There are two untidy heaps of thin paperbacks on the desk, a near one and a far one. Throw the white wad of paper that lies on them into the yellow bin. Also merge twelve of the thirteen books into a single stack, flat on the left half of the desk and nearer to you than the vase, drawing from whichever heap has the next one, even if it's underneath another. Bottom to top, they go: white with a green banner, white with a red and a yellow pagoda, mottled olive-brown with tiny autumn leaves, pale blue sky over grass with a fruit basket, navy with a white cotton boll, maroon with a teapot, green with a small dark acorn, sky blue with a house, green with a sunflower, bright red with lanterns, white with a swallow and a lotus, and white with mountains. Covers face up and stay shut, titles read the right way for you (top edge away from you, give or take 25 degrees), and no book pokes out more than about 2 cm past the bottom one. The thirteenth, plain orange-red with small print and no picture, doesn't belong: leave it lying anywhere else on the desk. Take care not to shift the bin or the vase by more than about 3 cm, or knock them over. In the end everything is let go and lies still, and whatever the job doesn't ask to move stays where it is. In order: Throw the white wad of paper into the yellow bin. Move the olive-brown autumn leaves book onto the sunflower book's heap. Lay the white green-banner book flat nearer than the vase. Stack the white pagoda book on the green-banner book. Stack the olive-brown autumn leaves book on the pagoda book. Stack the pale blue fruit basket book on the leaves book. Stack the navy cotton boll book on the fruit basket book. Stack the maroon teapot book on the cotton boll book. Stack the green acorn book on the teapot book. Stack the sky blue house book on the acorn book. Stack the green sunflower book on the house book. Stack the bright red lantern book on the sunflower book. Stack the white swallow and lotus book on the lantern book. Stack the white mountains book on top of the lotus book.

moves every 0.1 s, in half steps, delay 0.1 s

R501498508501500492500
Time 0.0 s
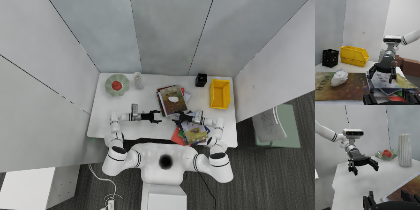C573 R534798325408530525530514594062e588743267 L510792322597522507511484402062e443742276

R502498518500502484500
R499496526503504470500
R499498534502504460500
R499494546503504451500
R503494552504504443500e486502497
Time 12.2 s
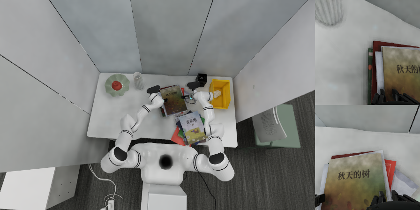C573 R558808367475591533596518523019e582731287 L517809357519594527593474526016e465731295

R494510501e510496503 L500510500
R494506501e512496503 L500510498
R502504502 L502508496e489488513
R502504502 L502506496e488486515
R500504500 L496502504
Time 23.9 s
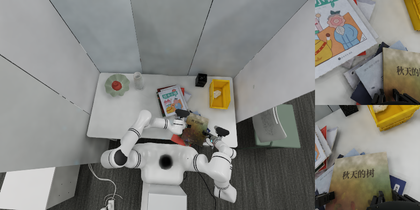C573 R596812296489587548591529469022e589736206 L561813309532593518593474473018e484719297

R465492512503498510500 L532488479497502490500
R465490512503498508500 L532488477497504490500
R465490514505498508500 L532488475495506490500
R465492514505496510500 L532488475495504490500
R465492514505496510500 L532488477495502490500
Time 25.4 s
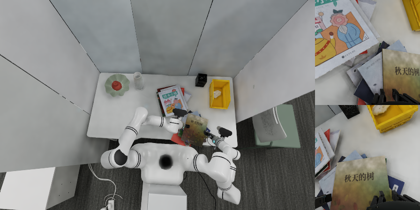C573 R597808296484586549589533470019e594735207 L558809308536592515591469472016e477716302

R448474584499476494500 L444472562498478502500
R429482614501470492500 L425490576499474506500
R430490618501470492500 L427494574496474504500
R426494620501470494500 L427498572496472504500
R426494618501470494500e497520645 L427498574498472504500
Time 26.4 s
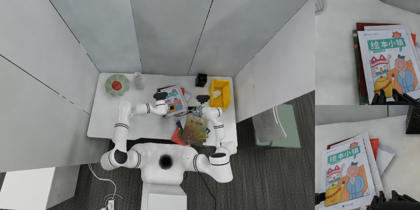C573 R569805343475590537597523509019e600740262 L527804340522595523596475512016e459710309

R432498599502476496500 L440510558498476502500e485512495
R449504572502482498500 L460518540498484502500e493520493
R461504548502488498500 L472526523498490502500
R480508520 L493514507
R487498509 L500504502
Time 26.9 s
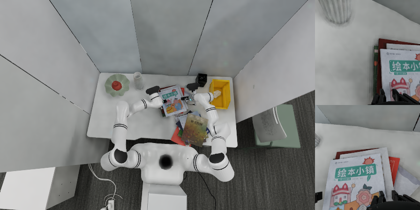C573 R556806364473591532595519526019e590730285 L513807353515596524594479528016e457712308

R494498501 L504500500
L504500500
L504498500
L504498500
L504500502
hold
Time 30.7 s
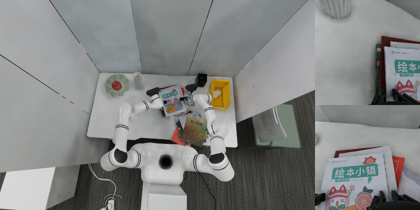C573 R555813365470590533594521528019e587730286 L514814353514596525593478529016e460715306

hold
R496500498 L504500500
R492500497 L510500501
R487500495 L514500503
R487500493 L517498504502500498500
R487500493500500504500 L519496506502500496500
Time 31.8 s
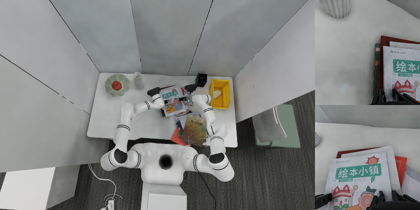C573 R553812365470589533594522527020e587731285 L515814354514596525593478531017e462715306

R463478488495498515500 L541470510504502483500
R465468490495498515500 L541460510506502483500
R463462492495498515500 L539454510506502483500
R461460490495498515500 L537452508505502485500
R459470492497496512500e510492503 L535464508505502487500
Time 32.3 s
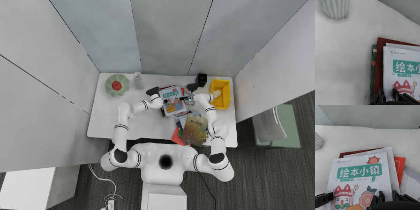C573 R553808364467589532593525525022e589730286 L516810354518595526592474531018e458714307

R461482492499496510500e506494503 L537476508505502487500
R461486494499498510500 L539482506503504488500
R461486494499498510500 L539482506503504490500
R463488494499498510500 L541482506503502490500
R463490494499498510500 L541482508505502489500
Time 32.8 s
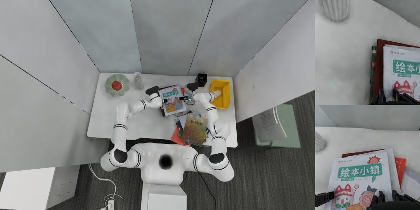C573 R553806364467589532593526526022e591729286 L515808354518595526592474531018e456713307

R463490492497498510500 L541482506505502487500
R463490492497496510500 L541484504503504490500
R463490492497496510500 L541484506503504490500
R463488494499498510500 L541482506505502487500
R463488494499498508500 L541482504505502487500
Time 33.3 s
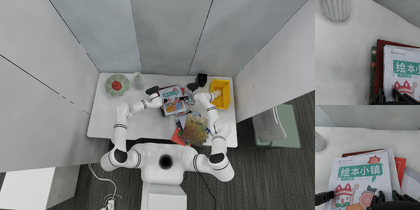C573 R553806364466589531593526526022e591729286 L515808354518595527591474531018e456713307

R463490494499496508500 L541484506503504490500
R463490494499496508500 L541484506503504490500
R453490489499498510500 L530482501503504488500
R442488484499498510500 L520482496505504487500
R425490472499498508500 L501482490505504489500
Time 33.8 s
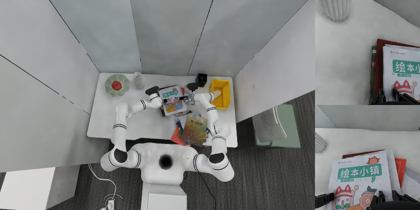C573 R552806364466588532593526525022e590730285 L515808354519595526591473531018e454713307

R414492465499498508500 L489482487505504491500
R397494456499498510500 L470482483505504491500
R388494451499498510500 L462484478505506491500
R373494443499498512500 L445484471505506491500
R363492440501500512500 L436484468505508491500e401506454
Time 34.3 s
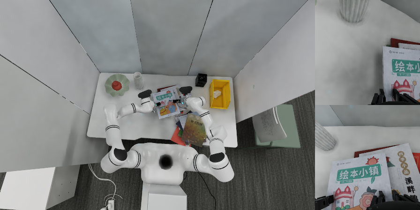C573 R538806357467588534594526522022e586735281 L500808346519595527592474528018e438713303

R359492438501500510500e462520484 L430486469507506489500e400506442
R357492438501498512500e461512490 L428488467507504489500
R360492444503498512500 L430490467507506491500
R356494446505500512500 L430496467505506491500
R364500448503498512500 L439504470505506491500e436494428
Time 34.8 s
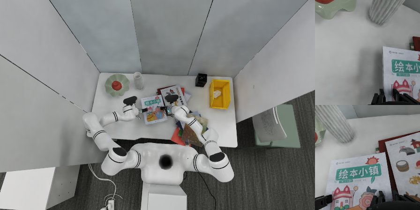C573 R513808344469588536595526518022e576740276 L475808336520594528594474523018e415712290

R375502453503496512500 L449508473505504491500e448498429
R400510466505496512500 L474516481505504489500
R415516477505496512500 L489524489505504489500
R432516485503496510500e483480526 L508522499505502489500
R442510488501494510500e484482522 L516520502505502491500
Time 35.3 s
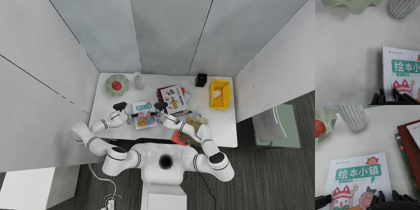C573 R496816336469587539595527515022e569738280 L459816328520594528595474520018e405711277

R453506491501494512500 L529516505505502491500
R459504492501496512500 L535514506503502490500
R461496492501496510500e495492509 L535502506503502490500
R461488492501494510500e495492511 L535492508503502492500
R461482494501494510500 L535488510503502492500
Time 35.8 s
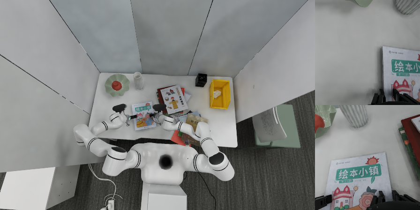C573 R495821335469587539595527516022e568736282 L457821328520594528594474520018e406714275

R461482492499496510500 L535488508503502492500
R459482490499496512500 L535488508503502492500e502508496
R461484490499496512500 L535488508505502491500
R461484490501496510500 L535488506503502490500
R461484490501496510500 L535488506503502490500
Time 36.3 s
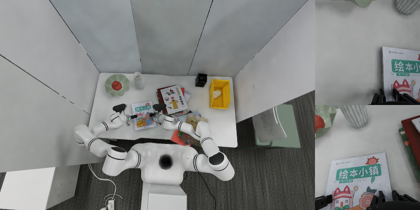C573 R495821336469587539595527516022e568735283 L457821328520594528595474519018e406715275

R461484488499494510500 L533486511505502491500
R461484488499494510500 L533486513505502491500
R461484490499496512500 L535486510503502492500
R461484492499496512500 L535486510503502492500
R461484490499496510500 L535486510503502492500
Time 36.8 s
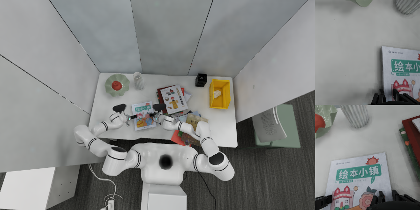C573 R495821336469587539595526517022e568735283 L457821328520594528595474520018e406715274

R461484490501496510500 L535486508503502490500
R461484490501496510500 L535488508505502489500
R461484488499496510500 L533488511505502491500
R460484486499496512500 L533488511503502492500
R473486491499496512500 L523488508503502492500
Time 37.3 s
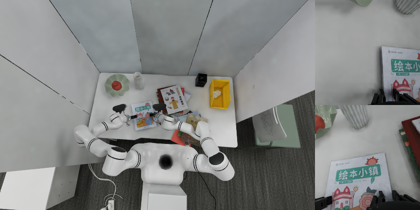C573 R495821336469587539595526516022e568735283 L457821328520594528594474520018e406715274

R485488493499496510500 L510490503505502491500
R496490498499496510500 L500492502505502491500
R508494499501498508500e530486517 L490496497
R510476503e531476525 L488474501
R509452509 L488456499
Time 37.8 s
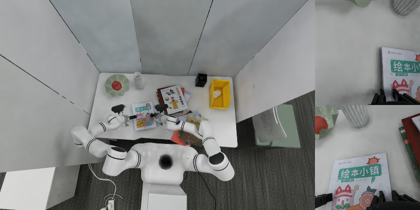C573 R495821334464585538593531517020e572735284 L457820327525592530594469517017e404713273

R526432519502498498500 L509434511500498502500
R547420527 L526420521502496504500
R584446552504498496500 L571442543506496503500e530528535
R611478565505496493500 L594478553507494505500e562568554
R628496571503500494500 L626496551504496504500
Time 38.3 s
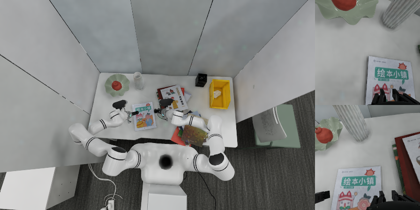C573 R506806341464585538593530522019e585726290 L465806333522592532593471522016e406710278

R622498570503500494500 L629496557506496503500
R624500570503500494500e557480488 L629494559506496503500
R620500568504500496500e549484485 L628496555506496501500e624546556
R621504562502502496500 L630494555506496501500e631536545
R619502564504500496500 L628498549504496504500
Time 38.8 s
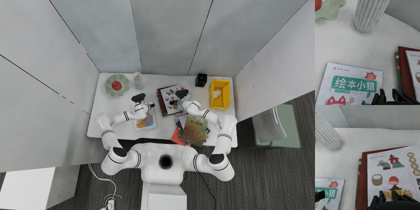C573 R536806358468586540594523527019e599719290 L494806348516591537592473527016e433723294

R605502564504500498500 L619502546504496502500
R594508555502502498500 L609510541506496501500
R558512534 L575518526
R528512519 L552520515
R503508506 L521514508
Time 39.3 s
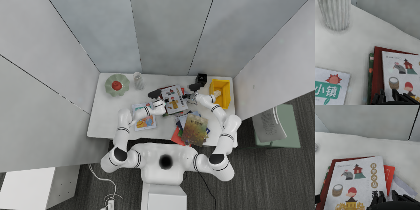C573 R559809370470586541594519528019e602717290 L517809357512591541592474530016e460724300

L510502503
R494496503 L504496504
R496496502 L500496504
R496496502 L500496504
R496496502 L501498506
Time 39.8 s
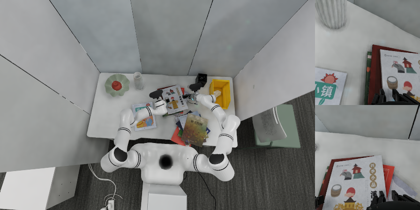C573 R560809370470586541594520528019e601717290 L519810358512591541592474530016e462725300

R498498502 L499498506
R498498502 L500496504
R498498502 L502496504
R498498502 L500498504
R498498502 L500498504
